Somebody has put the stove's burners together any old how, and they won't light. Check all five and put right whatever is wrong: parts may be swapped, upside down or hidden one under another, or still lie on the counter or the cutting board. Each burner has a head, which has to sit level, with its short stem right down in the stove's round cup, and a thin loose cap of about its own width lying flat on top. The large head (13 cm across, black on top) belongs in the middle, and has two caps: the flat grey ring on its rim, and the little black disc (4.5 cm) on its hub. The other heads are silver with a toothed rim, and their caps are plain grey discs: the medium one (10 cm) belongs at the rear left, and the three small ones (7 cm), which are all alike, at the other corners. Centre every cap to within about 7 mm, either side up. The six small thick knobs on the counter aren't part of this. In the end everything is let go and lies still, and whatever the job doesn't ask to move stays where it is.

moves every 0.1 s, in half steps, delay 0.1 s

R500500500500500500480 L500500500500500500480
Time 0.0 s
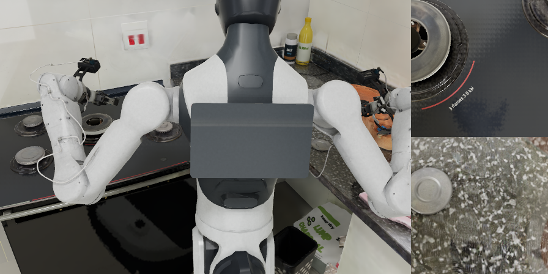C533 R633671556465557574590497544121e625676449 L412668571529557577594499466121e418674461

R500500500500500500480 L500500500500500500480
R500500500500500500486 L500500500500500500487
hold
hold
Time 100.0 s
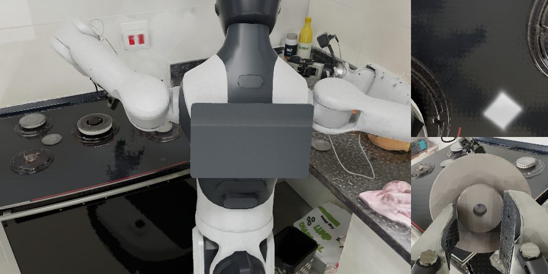C533 R569632567407493537535519592028e656637470 L435695607543584532587471460089e413597523

L726474482499516447500e521514534
L821430461494514414500e531526546
L733448457494514440500e525518535
L708434436486508441500e525522533
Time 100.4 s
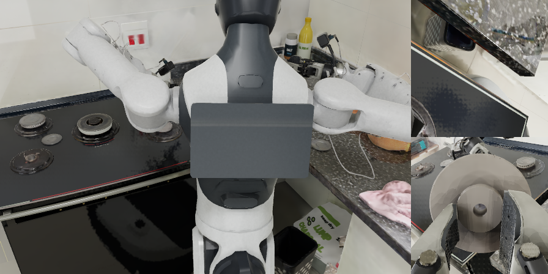C533 R569632567407493537535519592028e656637470 L488686604580554525559435452089e418600531

L762378417472500412500e535534545
L685416424480508442500e528524535
L645416423475504445500e527530531
L662374416456494426500e534542538
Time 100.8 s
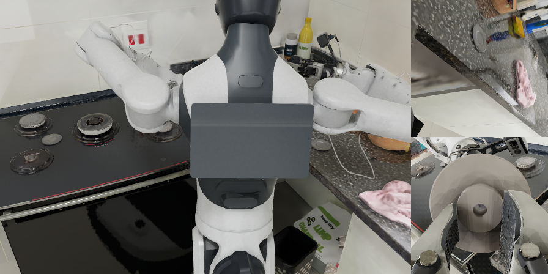C533 R569632567407493537535519592028e656637470 L528667592597515521522409463089e424605538

L663368390444500424500e542548542
L613392410444496438500e537546533
L577418428449498453500e532540526
L550444446461500469500e523530518
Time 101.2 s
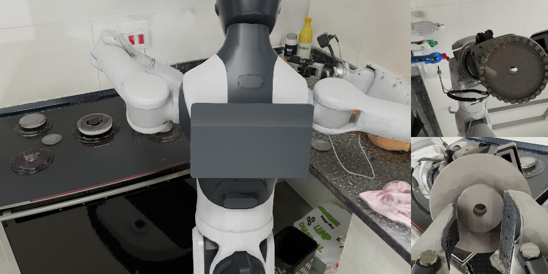C533 R569632567407493537535519592028e656637470 L556641574592474530472404504089e431614545

L528468468477500482500e514518511
L511486484491502492500e505508505
L503496494
hold
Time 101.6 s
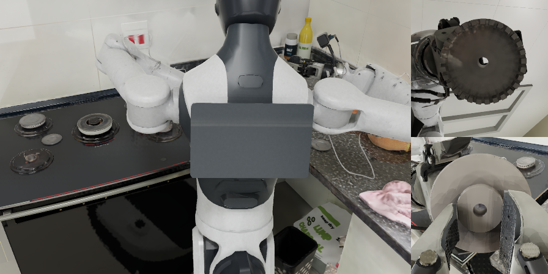C533 R569632567407493537535519592028e656637470 L559637570590471532465407514089e433617546

hold
hold
L517492497
L527488495
L530486493
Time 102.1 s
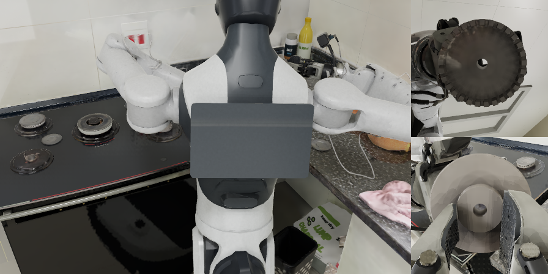C533 R569632567407493537535519592028e656637470 L562636569590471532465408514089e435617547

L525488496
L517492497e507510505
L513494498e504510503
L510494500
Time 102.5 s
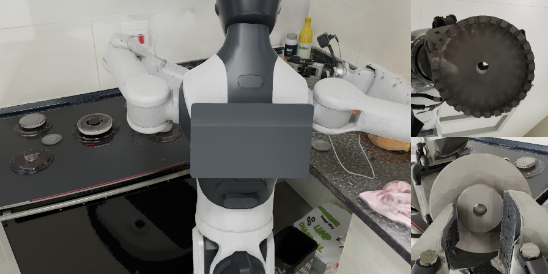C533 R569632567407493537535519592028e656637470 L566634568590471532465407514089e438617548

L511494498
L511494498
L508496499
L508496499
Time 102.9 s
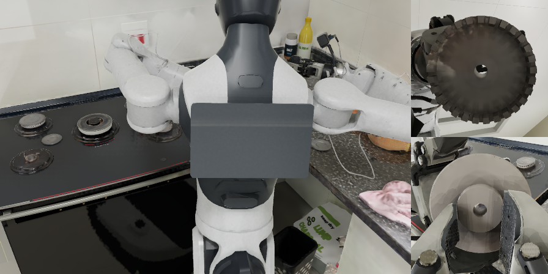C533 R569632567407493537535519592028e656637470 L567633568590470532465408514089e439617549

L511496498
L509496497
L504496499500500500460
L502498500500498500460
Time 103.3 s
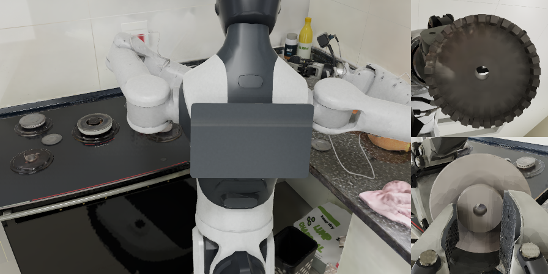C533 R569632567407493537535519592028e656637470 L569633568590471532465408514077e440617549

L502498500500500500460
L502498500502500500460
L500498500502500500460
L500500500500500500460
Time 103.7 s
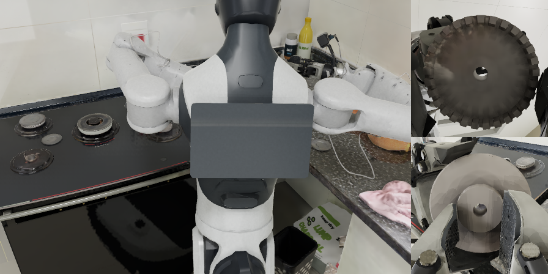C533 R569632567407493537535519592028e656637470 L569633568590471533465407514071e440617549

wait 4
R500500498500500500522
R500500498500500500522
R502498498500500500518
R506496499500500500505e495526495
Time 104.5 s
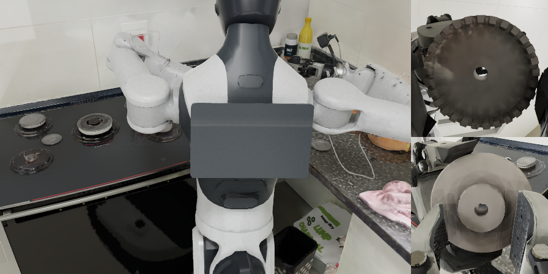C533 R569632567407493537535519592046e656638469 L569633568590471533465407514071e440617549

R508496499e493534495
R506492503
R504496503
R504498503
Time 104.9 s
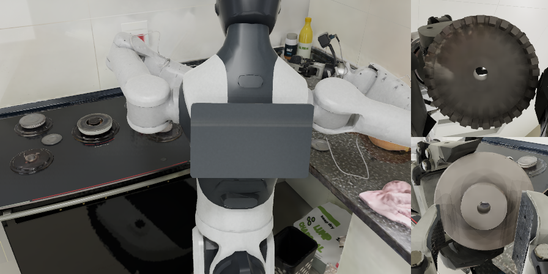C533 R569632566407493536534519592049e655641469 L569633568590471533465407514071e440617549

R504498503
R504498503
R502500502
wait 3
L497498504502500500490e498500500
L485490514510498500490e489498496
L471482529520496499490e473496489
L454476545528494501490e461494481
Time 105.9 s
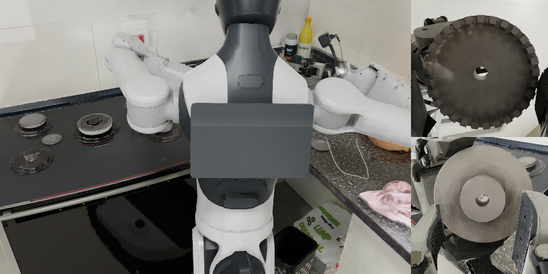C533 R570632567407493537535519592049e655641469 L567631569590469531464407509071e438617548

L436472556534490504490e447492475
L420472563541488507490e437490465
L405476569549486512490e432492458
L388486574552484519490e426492447
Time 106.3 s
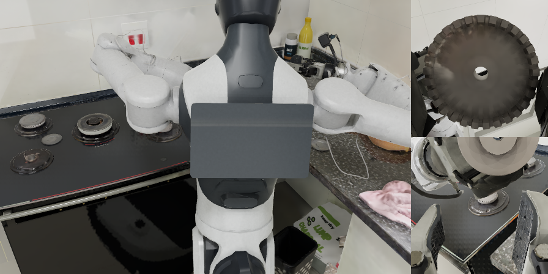C533 R570632567407493537535519592049e655641469 L551625581589464526470408476071e426615541

L371498575553482525490e423494438
L355514579553478533490e423496428
L334530579550474541490e425500416
L314546580545470548490e427502406
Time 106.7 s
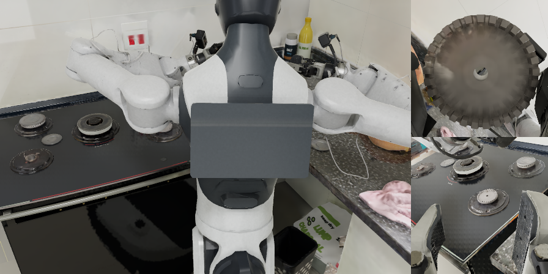C533 R570632567407493537535519592049e655641469 L527628593593474525492418444071e412615529

L290562576539466555490e434508399
L268578566530462560490e441512393
L243588554522458563490e450516388
L225598532512454563490e461522386
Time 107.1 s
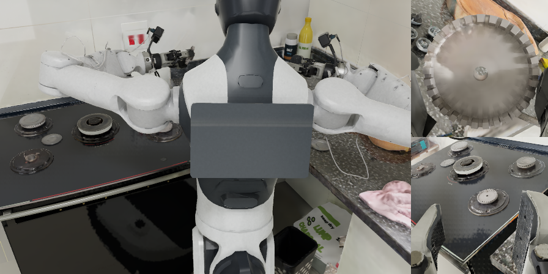C533 R570632567407493537535519592049e655641469 L476646608588510546544446428071e399617506

L211604505502452561490e471526385
L205610472492452558490e483530387
L206610440487450553490e492532391
L218610407480450547490e501532397
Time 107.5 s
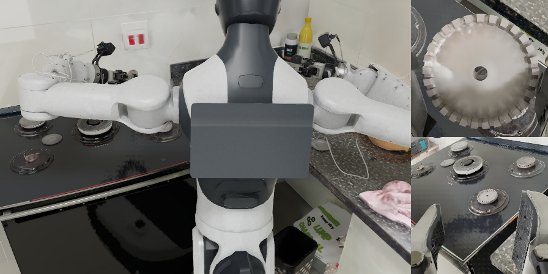C533 R570632567407493537535519592049e655641469 L416670603555546570583473451071e394623483

L241610377473452542490e508534404
L270602359472456534490e515536413
L303592349473460528490e517534424
L339584347472462522490e520530432
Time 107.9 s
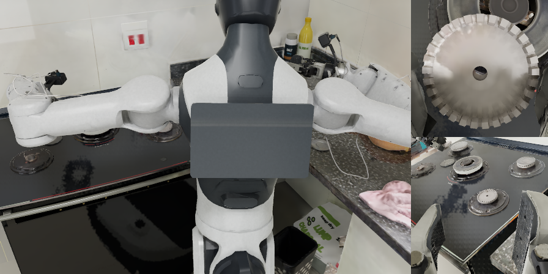C533 R570632567407493537535519592049e655641469 L372690578521569570598490480071e395629467

L376572359475468516490e520526445
L409558379480476511490e517522458
L439542408485482508490e513516470
L467524446491488505490e509510483
